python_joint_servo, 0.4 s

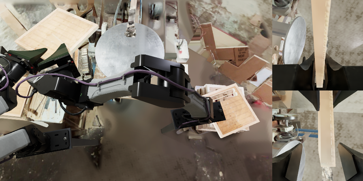R joints 75 125 81 23 55 -67, 286 154 146, 93 31 -21, 23 -2 97, 73. L joints 13 73 16 39 47 -83, 308 231 149, 80 -56 -21, 23 -3 97, 15. Camera -65 -43 716, 29 -5 -96, -18 -98 0
right.servo_j([1.310, 2.188, 1.421, 0.401, 0.958, -1.176])
right.gripper.move(0.073)
left.servo_j([0.235, 1.277, 0.278, 0.689, 0.818, -1.445])
left.gripper.move(0.015)

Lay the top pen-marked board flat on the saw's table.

right.servo_j([1.309, 2.189, 1.425, 0.408, 0.955, -1.178])
right.gripper.move(0.072)
left.servo_j([0.235, 1.277, 0.278, 0.687, 0.818, -1.445])
left.gripper.move(0.000)
